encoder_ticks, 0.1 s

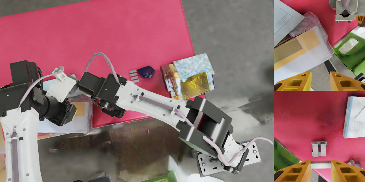R joints 51 122 94 -63 0 1, 253 59 50, -1 -2 -100, 76 -65 0, 24. L joints 1 88 74 -77 15 41, 260 213 155, 0 -25 -97, -64 -74 20, 22. Camera 111 36 959, 19 -5 -98, -23 -97 0
2625,3433,3117,1328,2053,2065,24,2058,3048,2886,1176,2220,2516,22

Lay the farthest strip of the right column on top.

2625,3437,3112,1336,2054,2064,18,2058,3048,2886,1176,2220,2516,22
